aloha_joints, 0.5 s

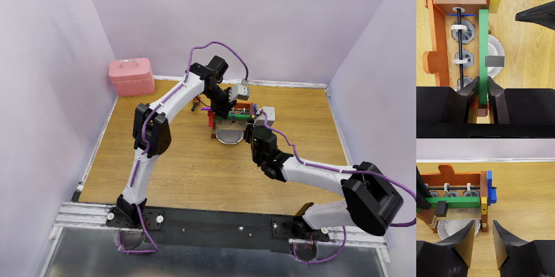R joints 44 78 34 30 43 9, 342 -123 163, 98 1 -18, 1 -100 -1, 30. L joints -31 129 128 -65 34 50, 394 -17 155, 0 -64 -77, -100 -1 1, 12. Camera -171 36 843, 54 2 -84, 6 -100 2
[-0.548, 2.248, 2.236, -1.136, 0.587, 0.866, 0.14, 0.775, 1.354, 0.594, 0.527, 0.754, 0.163, 0.35]

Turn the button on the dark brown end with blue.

[-0.548, 2.248, 2.236, -1.136, 0.587, 0.866, 0.00, 0.740, 1.401, 0.613, 0.568, 0.717, 0.136, 0.34]
